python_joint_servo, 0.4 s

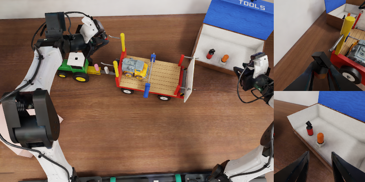R joints -36 106 54 7 -50 -38, 413 -395 103, 81 35 -46, 39 -92 -1, 40. L joints 1 116 91 -25 52 48, 502 126 192, 41 -78 -47, -90 -43 -7, 22. Camera 23 28 898, 36 -2 -93, -4 -100 0
right.servo_j([-0.631, 1.851, 0.940, 0.114, -0.871, -0.669])
right.gripper.move(0.040)
left.servo_j([0.009, 2.033, 1.594, -0.432, 0.908, 0.842])
left.gripper.move(0.022)

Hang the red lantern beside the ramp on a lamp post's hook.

left.servo_j([-0.006, 2.029, 1.592, -0.438, 0.902, 0.833])
left.gripper.move(0.018)
